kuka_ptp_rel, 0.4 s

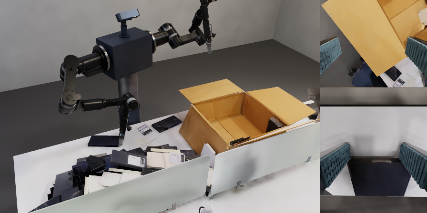R joints -38 57 -106 58 89 30, 178 -204 12, -12 -13 -98, 72 -70 1, 68. L joints -54 -3 -110 77 -125 119, 298 492 480, 30 0 -96, 61 -77 19, 84. Camera 1503 -1044 1344, -61 55 -56, 67 75 0

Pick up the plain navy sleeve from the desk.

R: PTP_REL {A1 -1.76, A2 -2.08, A3 -2.56, A4 -0.76, A5 1.10, A6 1.13}
R: GRIP(69.9)
